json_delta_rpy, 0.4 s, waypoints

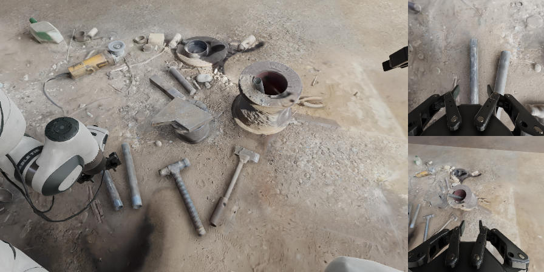R 461 -414 467, 53 18 -83, 27 -96 -4, 42. L 384 373 62, 19 12 -98, 54 -84 0, 76. Camera -16 -3 845, 59 3 -81, 3 -100 -2

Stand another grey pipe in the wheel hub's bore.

{"right": {"position": {"x": 0.0, "y": 0.0, "z": 0.1}}, "left": {"position": {"x": 6.3, "y": 2.1, "z": -39.9}, "rotation": {"roll": -0.2, "pitch": 0.3, "yaw": -0.3}, "grip": 0.60}}
